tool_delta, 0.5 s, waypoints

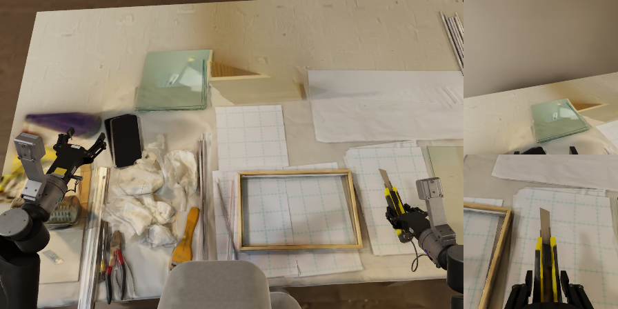R 413 969 311, -10 73 68, 99 0 14, 38. L -354 804 442, 23 26 94, 97 0 -24, 70. Camera 1038, -1 90 44, 100 1 0

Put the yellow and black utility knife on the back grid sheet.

R586459540528551531462 L468523521462492542480
